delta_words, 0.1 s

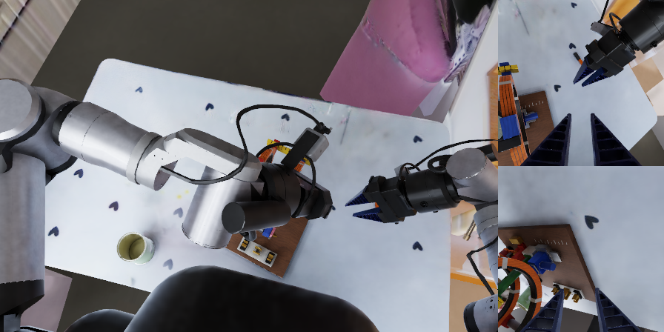R 263 799 200, -58 81 6, 60 48 -64, 33. L 142 599 182, 65 71 26, 67 -37 -64, 22. Camera 915, 0 93 37, 100 0 0

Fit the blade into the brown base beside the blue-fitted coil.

R right 18 down 7 away 11 tipaway 5 ccw 5 tipright 7 open 1 L right 9 down 2 near 6 tipaway 2 cw 1 tipright 4 open 1
